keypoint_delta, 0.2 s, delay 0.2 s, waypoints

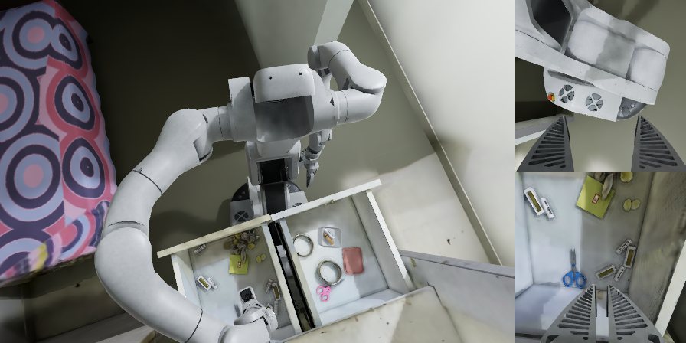R 11 910 -293, 6 97 -22, 92 4 39, 19. L 249 1323 273, -9 92 -39, -43 31 84, 119. Base. Camera 1055, 0 97 23, 100 0 0

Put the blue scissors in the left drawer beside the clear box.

R483511481497499497507498498 L500500501501500500500500499 B499500501
